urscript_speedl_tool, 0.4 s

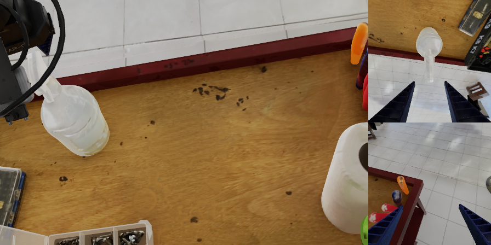R 302 651 459, -32 62 72, 92 1 40, 103. L -312 515 384, -11 97 20, -95 -5 -30, 56. Camera 796, -15 88 45, 99 17 0

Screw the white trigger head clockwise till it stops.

speedl(in_tool([0.000, 0.000, 0.000, 0.00, 0.00, 0.00]), a=5) # right
rq_move(0) # right
speedl(in_tool([0.015, -0.005, -0.065, -0.04, -0.20, 0.01]), a=5) # left
rq_move(116) # left
